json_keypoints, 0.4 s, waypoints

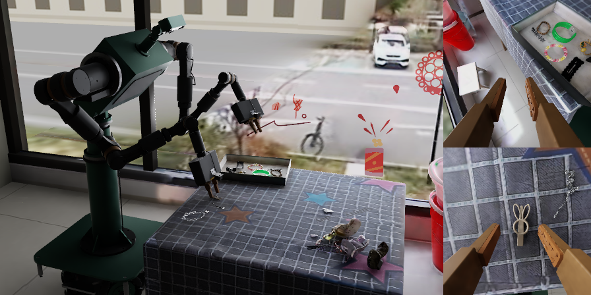R 388 -79 26, 34 -5 -94, -13 -99 1, 41. L 416 415 127, 56 -31 -77, -50 -87 -1, 20. Camera 1005 -1675 832, -32 88 -34, 94 34 0
{"right": {"points": [347.7, -73.3, 138.5, 392.2, -49.1, 25.6, 384.6, -109.1, 25.9]}, "left": {"points": [348.2, 452.3, 219.3, 405.8, 397.4, 127.2, 425.9, 432.3, 127.7]}}

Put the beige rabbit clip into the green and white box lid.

{"right": {"points": [353.4, -75.0, 132.7, 397.5, -55.3, 19.7, 390.2, -107.6, 20.1]}, "left": {"points": [348.7, 450.2, 219.5, 405.4, 394.9, 127.2, 425.6, 429.5, 127.6]}}
